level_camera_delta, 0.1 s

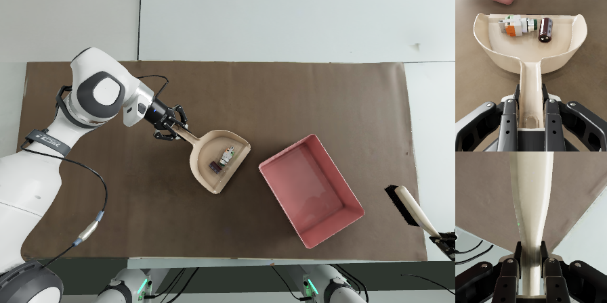R 652 613 -198, 7 98 -16, 86 2 51, 21. L -149 668 139, 58 71 -41, -59 0 -81, 29. Camera 756, 0 99 12, 100 0 0

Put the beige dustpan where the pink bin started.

R500500500500500500479 L500433500495498495471
